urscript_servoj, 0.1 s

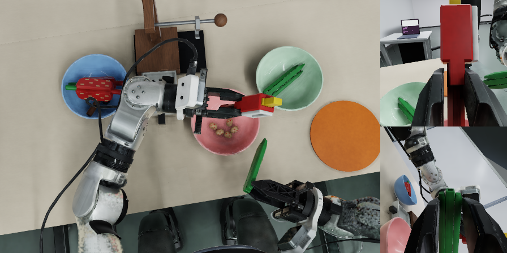R joints -25 -93 71 -32 -38 -23 -63, 161 -79 158, 43 87 24, 18 -34 92, 22. L joints -63 23 -35 31 -46 0 -73, 289 -78 176, -24 -97 6, -97 24 -5, 15. Camera 146 27 816, 19 -2 -98, -12 -99 0
servoj([-0.4434, -1.6170, 1.2447, -0.5564, -0.6546, -0.4000, -1.1011]) # right
rq_move(186) # right
servoj([-1.1026, 0.4090, -0.6053, 0.5458, -0.8104, -0.0029, -1.2751]) # left
rq_move(209) # left

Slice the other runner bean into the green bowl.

servoj([-0.4345, -1.5429, 1.2015, -0.5398, -0.8933, -0.2479, -1.2865]) # right
rq_move(203) # right
servoj([-1.2405, 0.1635, -0.6284, 0.9892, -0.7794, -0.1648, -1.4802]) # left
rq_move(255) # left
